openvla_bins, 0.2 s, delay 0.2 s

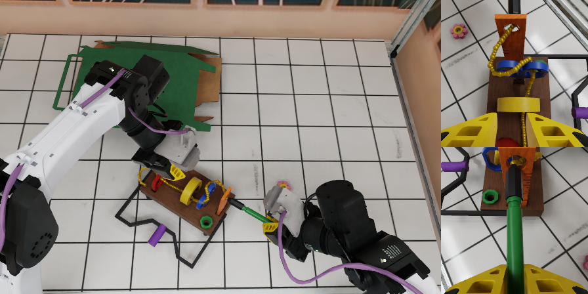R 97 147 730, -65 -3 76, 50 -77 41, 11. L -73 42 748, 54 63 56, -52 77 -36, 23. Camera 859, 5 -44 -90

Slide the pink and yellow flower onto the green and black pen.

131 122 120 129 127 126 0 143 128 123 127 126 117 77
